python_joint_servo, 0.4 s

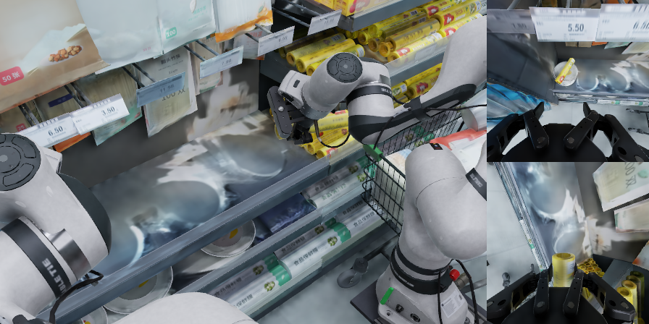R joints 55 -44 -64 -159 -87 143 -13, 461 -327 230, 53 -10 -84, 80 -29 53, 47. L joints 9 -64 3 -163 -3 128 10, 353 361 412, 51 1 -86, 2 -100 -1, 89. Camera -264 384 1052, 58 -45 -68, -61 -79 0
right.servo_j([0.955, -0.775, -1.125, -2.782, -1.520, 2.502, -0.234])
right.gripper.move(0.047)
left.servo_j([0.156, -1.124, 0.051, -2.838, -0.046, 2.241, 0.177])
left.gripper.move(0.089)

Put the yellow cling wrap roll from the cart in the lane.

right.servo_j([1.025, -0.724, -1.133, -2.724, -1.621, 2.563, -0.249])
right.gripper.move(0.006)
